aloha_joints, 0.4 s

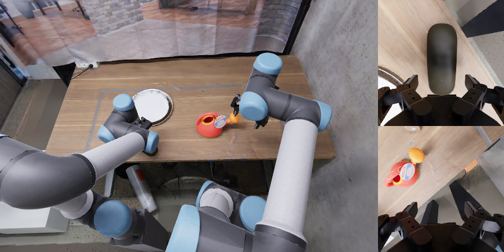R joints -205 -116 116 -89 -89 18, 331 -249 303, -2 3 -100, -67 -74 -1, 85. L joints -203 -91 135 -135 -90 104, 395 227 73, 0 1 -100, -80 60 1, 85. Camera -134 -32 1042, 52 1 -86, -3 -100 -2
[-3.550, -1.580, 2.365, -2.354, -1.567, 1.814, 1.00, -3.575, -2.017, 2.026, -1.545, -1.551, 0.307, 1.00]

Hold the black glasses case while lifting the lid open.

[-3.550, -1.467, 2.420, -2.523, -1.568, 1.814, 1.00, -3.575, -2.017, 2.026, -1.545, -1.551, 0.307, 1.00]
